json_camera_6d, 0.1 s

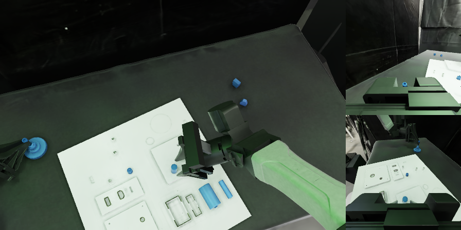R 19 132 724, -83 32 45, -12 -90 41, 36. L -385 76 743, 52 -77 37, 85 48 -20, 10. Camera 772, 1 -43 -90
{"right": {"position": [0.019, 0.132, 0.724], "rotation": [-0.537, -0.290, -0.792, -0.123, -0.902, 0.414], "gripper": 0.036}, "left": {"position": [-0.385, 0.076, 0.743], "rotation": [0.026, -0.420, -0.907, 0.855, 0.480, -0.198], "gripper": 0.010}}

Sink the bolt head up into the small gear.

{"right": {"position": [0.011, 0.132, 0.730], "rotation": [-0.544, -0.282, -0.790, -0.144, -0.897, 0.418], "gripper": 0.036}, "left": {"position": [-0.385, 0.076, 0.743], "rotation": [0.024, -0.422, -0.906, 0.855, 0.479, -0.200], "gripper": 0.006}}
